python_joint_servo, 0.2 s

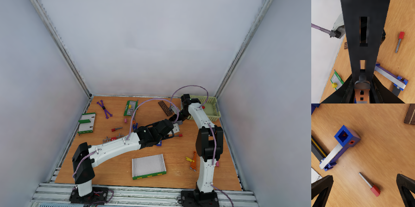R joints 8 121 106 -69 -23 -35, 422 -177 114, 4 41 -91, 70 -66 -27, 91. L joints -60 110 97 -33 -29 27, 333 -105 216, 72 -29 -63, -69 -37 -62, 18. Camera -51 -64 895, 63 2 -77, 3 -100 0
right.servo_j([0.143, 2.119, 1.854, -1.197, -0.409, -0.608])
right.gripper.move(0.091)
left.servo_j([-1.040, 1.928, 1.699, -0.567, -0.498, 0.473])
left.gripper.move(0.018)

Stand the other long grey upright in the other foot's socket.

right.servo_j([0.129, 2.099, 1.805, -1.115, -0.370, -0.612])
right.gripper.move(0.092)
left.servo_j([-1.001, 1.968, 1.679, -0.339, -0.651, 0.120])
left.gripper.move(0.000)
